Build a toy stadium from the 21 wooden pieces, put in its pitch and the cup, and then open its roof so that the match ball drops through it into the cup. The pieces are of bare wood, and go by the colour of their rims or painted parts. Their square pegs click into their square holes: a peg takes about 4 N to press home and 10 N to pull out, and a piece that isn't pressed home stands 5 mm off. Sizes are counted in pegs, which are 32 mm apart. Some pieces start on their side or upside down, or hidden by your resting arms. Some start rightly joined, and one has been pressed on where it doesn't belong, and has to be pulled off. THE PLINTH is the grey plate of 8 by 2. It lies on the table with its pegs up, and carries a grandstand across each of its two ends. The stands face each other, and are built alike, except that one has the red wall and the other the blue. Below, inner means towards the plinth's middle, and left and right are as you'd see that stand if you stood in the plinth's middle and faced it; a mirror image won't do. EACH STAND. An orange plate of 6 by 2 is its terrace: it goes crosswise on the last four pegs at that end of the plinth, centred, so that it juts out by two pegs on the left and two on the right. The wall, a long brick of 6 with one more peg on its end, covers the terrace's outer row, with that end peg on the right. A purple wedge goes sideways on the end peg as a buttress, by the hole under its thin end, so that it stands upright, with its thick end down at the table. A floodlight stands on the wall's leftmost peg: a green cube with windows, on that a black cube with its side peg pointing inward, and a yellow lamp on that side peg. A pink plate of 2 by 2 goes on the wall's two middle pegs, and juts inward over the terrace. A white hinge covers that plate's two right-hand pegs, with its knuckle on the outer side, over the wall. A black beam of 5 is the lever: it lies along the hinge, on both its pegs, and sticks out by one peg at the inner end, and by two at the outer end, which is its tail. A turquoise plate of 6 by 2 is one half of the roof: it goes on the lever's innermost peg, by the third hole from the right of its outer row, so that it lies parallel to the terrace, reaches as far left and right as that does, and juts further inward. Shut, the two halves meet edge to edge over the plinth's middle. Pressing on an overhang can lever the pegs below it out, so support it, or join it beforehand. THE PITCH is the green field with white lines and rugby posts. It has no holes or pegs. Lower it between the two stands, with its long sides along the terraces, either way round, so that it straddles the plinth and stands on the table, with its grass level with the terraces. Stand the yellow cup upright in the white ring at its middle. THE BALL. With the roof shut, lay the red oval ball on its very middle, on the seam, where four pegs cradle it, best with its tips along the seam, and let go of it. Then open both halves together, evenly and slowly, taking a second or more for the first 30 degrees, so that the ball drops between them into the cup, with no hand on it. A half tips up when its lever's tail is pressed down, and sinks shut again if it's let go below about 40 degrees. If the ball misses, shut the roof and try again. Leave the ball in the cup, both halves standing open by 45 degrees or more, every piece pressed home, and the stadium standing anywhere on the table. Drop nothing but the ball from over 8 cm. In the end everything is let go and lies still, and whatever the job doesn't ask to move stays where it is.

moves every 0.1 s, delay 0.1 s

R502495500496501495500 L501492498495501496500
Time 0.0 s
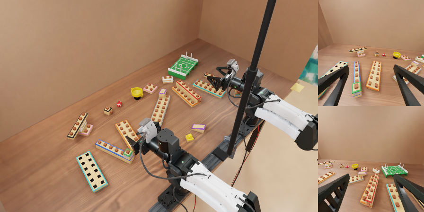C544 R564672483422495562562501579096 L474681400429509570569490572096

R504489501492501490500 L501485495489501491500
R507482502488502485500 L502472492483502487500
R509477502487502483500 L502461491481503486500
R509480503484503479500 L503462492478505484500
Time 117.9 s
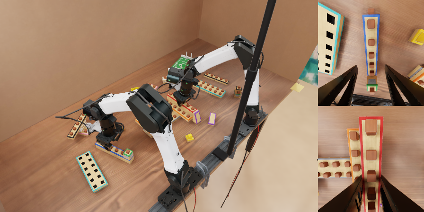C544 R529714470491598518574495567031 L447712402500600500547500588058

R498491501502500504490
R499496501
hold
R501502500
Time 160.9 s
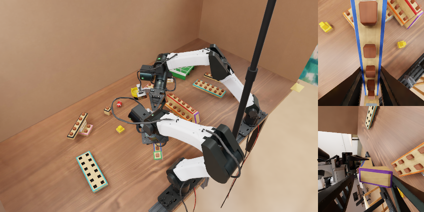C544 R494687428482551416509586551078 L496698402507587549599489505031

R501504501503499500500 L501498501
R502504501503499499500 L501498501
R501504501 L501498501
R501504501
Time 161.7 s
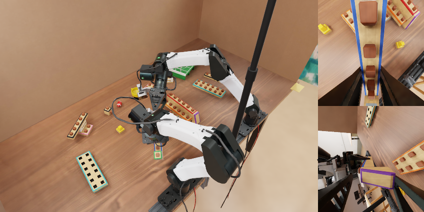C544 R496685428485553416511585552081 L497698403509586551599488502031

R503486565506505507500 L497500498
R504499576514507508500 L490497505492493497490
R505514579520507507500 L484494511485487494490
R509527578523507502500 L473487528481479493490
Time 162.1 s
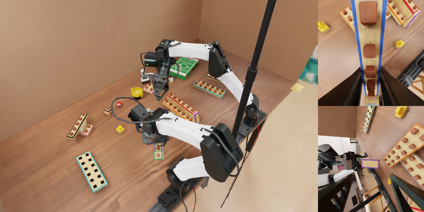C544 R497681448476558422512582557081 L497698403511588546599485505031

R512531579524507499500 L466484538478473494490
R515533580525507497500 L464490551476467498490
R519534581525508495500 L465498558474464501490
R523533581524508493500 L472513559475463505490
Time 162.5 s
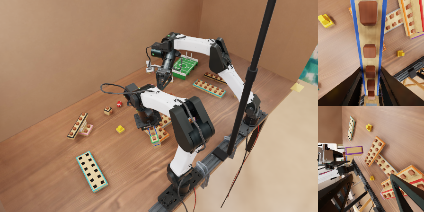C544 R501688472470574439517567573081 L489695417512596524594481528031

R528532581524508492500 L475524557477462509490
R531530580523508491500 L485538537482469510490
R535528579523508490500 L492547518486475510490
R539526578522508488500 L493534508495483509490
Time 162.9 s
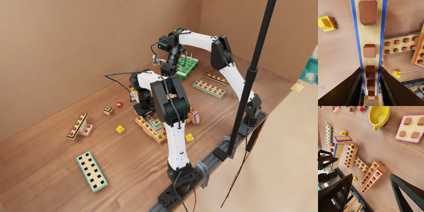C544 R508695496470587461528547584081 L486705434506600503582494556031

R542524578522509488500 L492521506501489508490
R546522576522509487500 L494510501501493506490
R550520574521509486500 L495505498500496505490
R551518566519509485500 L496502497499497504490
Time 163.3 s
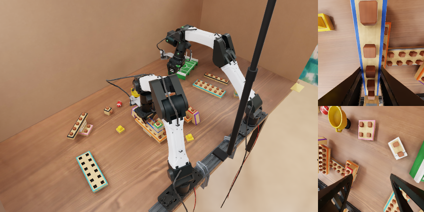C544 R520700520475596484540525588081 L485712437500600503576498565031

R550517560517508485500 L496501498499498504490
R544514548514507486500 L496501498499498504490
R539513538511505487500 L496500498499499503490
R527510525507503491500 L497500498
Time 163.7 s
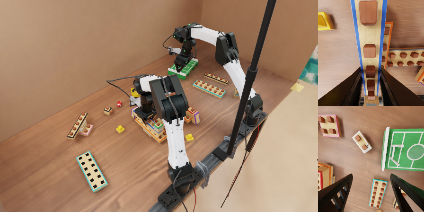C544 R533703536486599502549505587081 L485713437499600503576499566031

R517508515504502494500 L497500499
R510507509502501496500 L498500499
R507507507501501497500
R506507507
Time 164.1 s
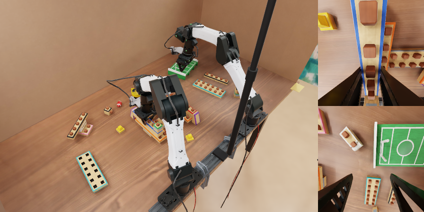C544 R537703539491599506550500586081 L484713436497600502575501566031

R506506507
R506504506
R504501505
R502500503
